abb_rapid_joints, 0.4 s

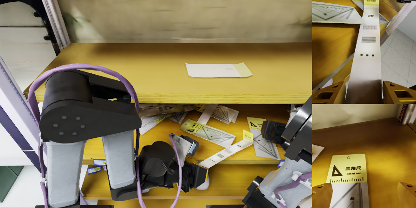R joints -51 75 12 31 -33 -18, 257 -402 66, 87 -21 -44, -24 -97 -2, 67. L joints -70 110 15 74 -2 -27, 134 -119 31, 36 -87 -34, -77 -48 41, 35. Camera -155 6 526, 76 1 -65, 0 -100 -1
T_ROB_R: MoveAbsJ [-51.1,74.8,11.9,30.9,-33.2,-17.8], vmax, fine, tool0;
T_ROB_R: g_MoveTo 66.8;
T_ROB_L: MoveAbsJ [-69.7,109.6,15.1,74.4,-1.8,-27.0], vmax, fine, tool0;
T_ROB_L: g_MoveTo 35.3;

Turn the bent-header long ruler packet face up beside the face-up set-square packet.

T_ROB_R: MoveAbsJ [-51.7,75.0,12.7,30.4,-35.3,-18.7], vmax, fine, tool0;
T_ROB_R: g_MoveTo 67.3;
T_ROB_L: MoveAbsJ [-64.0,110.2,15.5,73.8,12.0,-31.5], vmax, fine, tool0;
T_ROB_L: g_MoveTo 24.6;
